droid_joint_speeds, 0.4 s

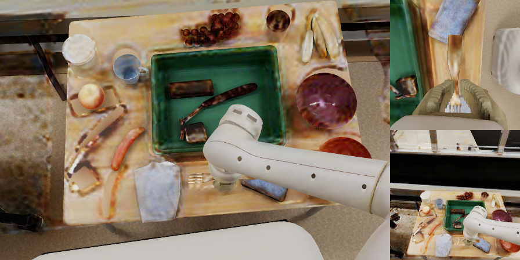R joints -35 41 73 106 -41 64 -31, 383 -114 102, 1 0 -100, -100 8 -1, 17. Camera 134 -12 1250, 31 -4 -95, -13 -99 0

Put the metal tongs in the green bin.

[0.05, 0.05, -0.09, -0.16, 0.00, 0.05, -0.10, 1.00]
